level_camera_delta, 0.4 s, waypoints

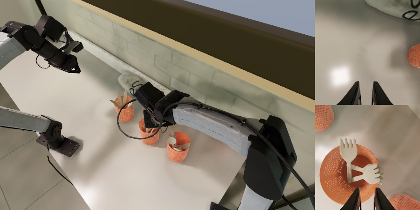R -5 548 404, -10 86 50, 99 3 15, 16. L -351 445 597, 21 87 44, 90 0 -44, 15. Camera 713, 0 75 66, 100 0 0

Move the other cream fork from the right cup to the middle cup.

R516462488500504500501 L500500500500500500501
